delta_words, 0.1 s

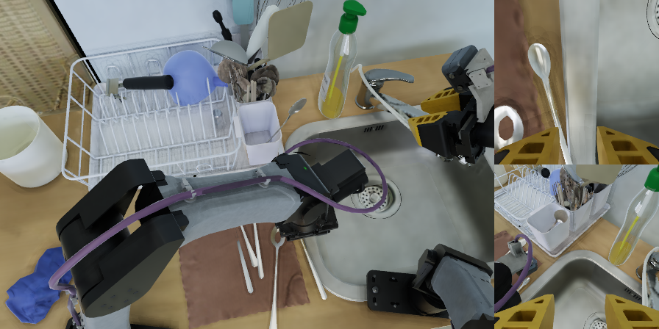R 228 452 319, -65 51 56, 65 -1 76, 30. L 76 691 241, 12 98 14, 98 -14 15, 22. Camera 882, -4 88 48, 100 5 0

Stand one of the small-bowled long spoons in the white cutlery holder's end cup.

R right 0 tipaway 0 close 1 L left 4 down 2 near 14 tipnear 5 ccw 5 tipleft 3 open 1
